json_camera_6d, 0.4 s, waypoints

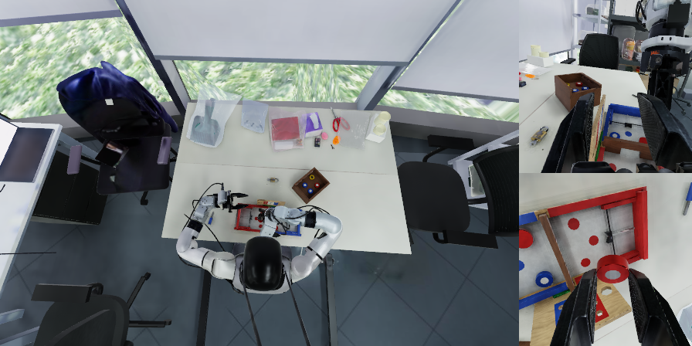R 10 203 970, -41 28 87, -88 -38 -30, 25. L -59 119 939, 99 -8 -8, 4 91 -41, 37. Camera 1122, 1 -32 -95
{"right": {"position": [0.010, 0.203, 0.970], "rotation": [-0.243, 0.882, -0.403, -0.878, -0.376, -0.296], "gripper": 0.025}, "left": {"position": [-0.059, 0.119, 0.939], "rotation": [-0.105, -0.409, -0.906, 0.036, 0.909, -0.415], "gripper": 0.037}}

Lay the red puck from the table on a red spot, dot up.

{"right": {"position": [0.007, 0.236, 1.021], "rotation": [-0.119, 0.935, -0.333, -0.992, -0.129, -0.006], "gripper": 0.015}, "left": {"position": [-0.060, 0.118, 0.940], "rotation": [-0.101, -0.409, -0.907, 0.039, 0.909, -0.414], "gripper": 0.039}}
